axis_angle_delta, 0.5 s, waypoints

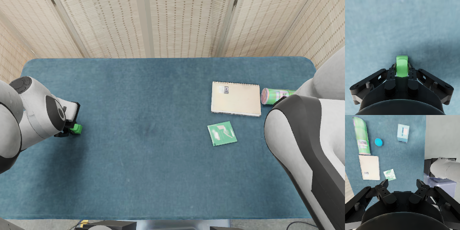R 328 -254 307, -3 1 -100, -100 0 3, 85. L 418 438 25, 0 0 -100, -100 4 0, 30. Camera 138 2 850, 40 3 -92, 6 -100 0

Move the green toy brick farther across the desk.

left position: 0.7 -2.2 5.7; rotation: 0.20 0.87 0.45 0.4; gripper: 0.0
